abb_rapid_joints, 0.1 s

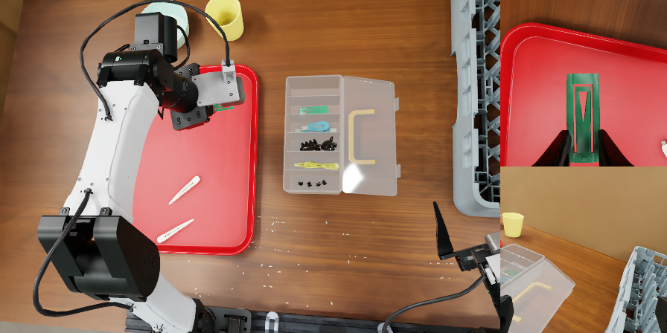R joints -2 2 2 0 -21 -13, 237 -194 206, 94 34 -2, 34 -92 22, 94. L joints 3 112 95 -65 10 78, 406 234 137, 15 -18 -97, -97 -24 -11, 20. Camera 149 3 869, 19 19 -96, 5 -98 -18
T_ROB_R: MoveAbsJ [-2.2,2.2,1.8,0.3,-21.2,-13.4], vmax, fine, tool0;
T_ROB_R: g_MoveTo 94.0;
T_ROB_L: MoveAbsJ [3.4,111.7,95.3,-64.7,9.7,78.4], vmax, fine, tool0;
T_ROB_L: g_MoveTo 20.1;

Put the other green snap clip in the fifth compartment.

T_ROB_L: MoveAbsJ [-3.1,115.2,102.1,-67.8,7.1,74.4], vmax, fine, tool0;
T_ROB_L: g_MoveTo 16.8;
